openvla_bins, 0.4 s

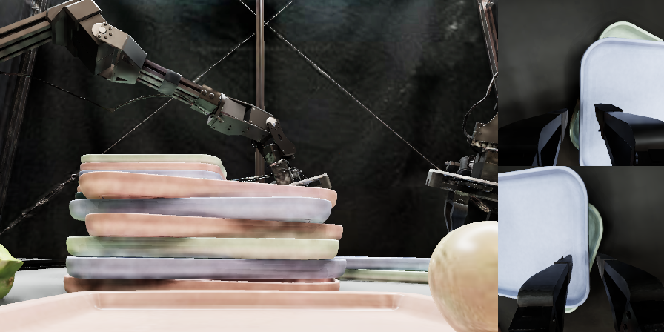R 323 125 486, -22 97 11, 91 25 -32, 24. L 96 137 569, 31 94 -17, 93 -33 -15, 24. Camera 36, 1 -97 26

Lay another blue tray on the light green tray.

126 136 127 128 128 128 84 130 138 125 127 127 129 83
